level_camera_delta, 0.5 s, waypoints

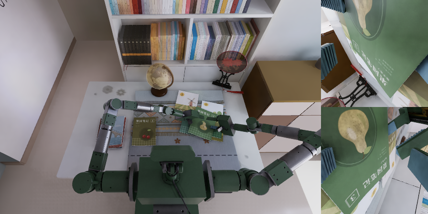R 338 1121 626, -72 53 46, -44 -85 28, 85. L 253 1134 671, 77 62 17, -64 73 24, 86. Camera 1191, -1 83 56, 100 1 0

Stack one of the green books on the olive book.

R500500500500500500501 L497494500493500483499
